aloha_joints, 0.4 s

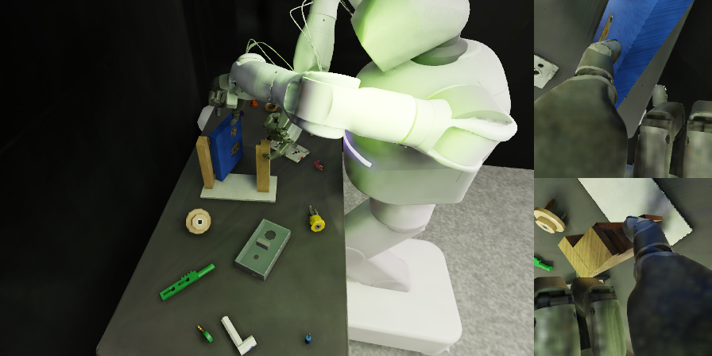R joints 139 -16 -62 123 -136 -2 -23, 408 -21 201, 78 3 -63, -3 -100 -9, 58, tips -57 -56 202, -55 -124 201, -29 -73 101, -9 -76 96, 11 -84 87. L joints 112 -2 -25 65 -94 26 -5, 549 -111 236, 29 20 -94, 76 -65 9, 56, tips -51 64 199, -51 131 198, -23 80 98, -2 81 92, 15 86 84. Camera 364 727 826, 4 -70 -72, -100 -5 0
[1.949, -0.030, -0.445, 1.142, -1.633, 0.457, -0.088, 0.59, -0.051, 0.064, 0.199, -0.051, 0.131, 0.198, -0.023, 0.080, 0.098, -0.002, 0.081, 0.092, 0.015, 0.086, 0.084, 2.419, -0.280, -1.076, 2.153, -2.368, -0.039, -0.402, 0.62, -0.057, -0.056, 0.202, -0.055, -0.124, 0.201, -0.029, -0.073, 0.101, -0.009, -0.076, 0.096, 0.011, -0.084, 0.087]

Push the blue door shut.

[1.949, -0.030, -0.445, 1.142, -1.633, 0.457, -0.088, 0.61, -0.051, 0.064, 0.199, -0.050, 0.130, 0.198, -0.023, 0.080, 0.098, -0.002, 0.081, 0.092, 0.015, 0.086, 0.084, 2.411, -0.281, -1.078, 2.145, -2.371, -0.047, -0.406, 0.17, -0.054, -0.065, 0.200, -0.051, -0.116, 0.200, -0.029, -0.073, 0.101, -0.009, -0.077, 0.096, 0.011, -0.084, 0.087]
